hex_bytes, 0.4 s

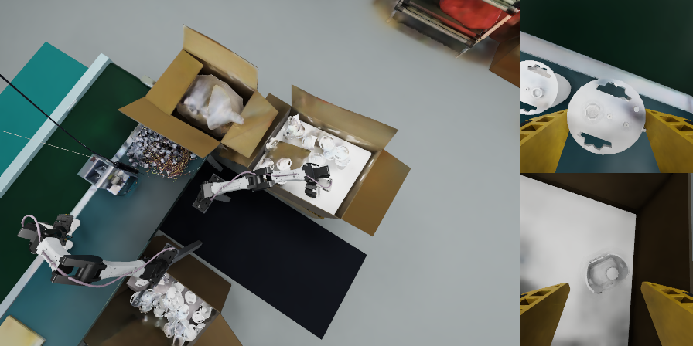R 323 1315 127, 40 87 -30, -37 -15 -92, 93. L -981 1170 -95, -42 90 14, 21 -5 98, 87. Camera 1267, 0 99 16, 100 0 0

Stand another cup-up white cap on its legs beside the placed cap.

7FB80180680080080000B7E77F38107FB803804230
